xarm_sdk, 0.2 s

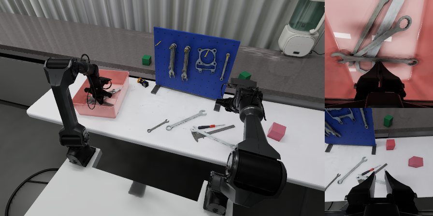R 302 -291 218, 63 0 -77, 2 -100 1, 23. L 314 394 31, 1 0 -100, 1 -100 0, 0. Camera -303 -180 765, 66 22 -72, 32 -95 0
right.set_servo_cartesian([302.4, -291.0, 217.7, 178.9, -39.2, 1.7])
right.set_gripper_position(194)
left.set_servo_cartesian([314.2, 394.2, 31.1, -179.8, -0.7, 0.6])
left.set_gripper_position(0)

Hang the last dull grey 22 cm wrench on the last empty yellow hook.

right.set_servo_cartesian([299.9, -288.5, 202.0, 180.4, -34.9, 0.7])
right.set_gripper_position(196)
left.set_servo_cartesian([329.5, 389.7, 25.3, -180.3, 1.1, 0.5])
